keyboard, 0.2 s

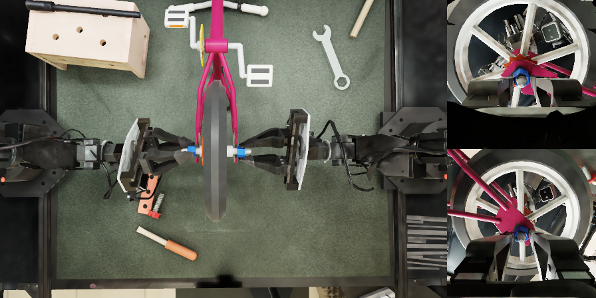R 43 524 2, -100 -1 0, 0 42 -91, 20. L -61 523 5, 100 -1 1, 0 68 73, 19. Camera 704, 1 100 1, 100 -1 0

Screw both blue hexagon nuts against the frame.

R> d1 k8 x11 L> r1 s1 i8 x12
